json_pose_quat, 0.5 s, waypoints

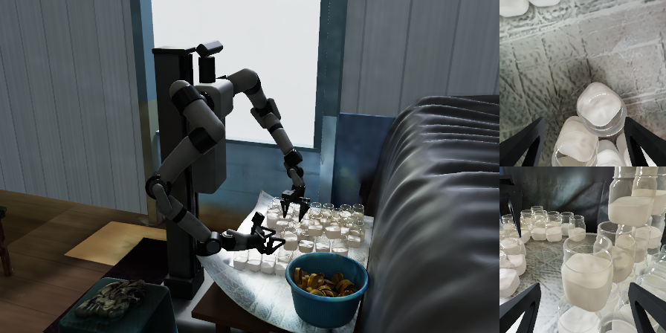R 320 -78 138, 76 64 -8, 64 -77 -1, 74. L 337 138 119, -11 -39 -91, -96 28 0, 67. Base. Camera 619 -1582 978, -25 91 -34, 97 26 0
{"right": {"position": [0.320, -0.078, 0.138], "rotation": [0.235, -0.691, -0.248, -0.637], "gripper": 0.074}, "left": {"position": [0.337, 0.138, 0.119], "rotation": [0.164, 0.586, -0.784, 0.126], "gripper": 0.067}, "base": [0.000, 0.000, 0.000]}

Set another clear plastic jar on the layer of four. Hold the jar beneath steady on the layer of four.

{"right": {"position": [0.322, -0.081, 0.139], "rotation": [0.231, -0.692, -0.246, -0.639]}, "left": {"position": [0.331, 0.142, 0.109], "rotation": [0.166, 0.573, -0.794, 0.121], "gripper": 0.068}}
